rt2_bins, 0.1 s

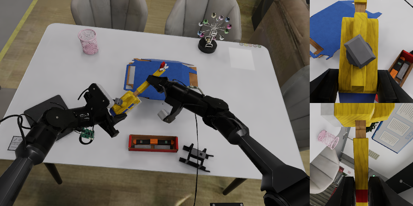R 397 19 289, 56 81 -19, -30 41 86, 13. L 323 126 220, 54 -61 -58, -77 -63 -6, 40. Camera 6 47 814, 51 -6 -86, 3 -100 9

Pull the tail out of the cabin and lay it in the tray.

0 129 127 128 128 128 128 255 128 128 128 128 128 128 255
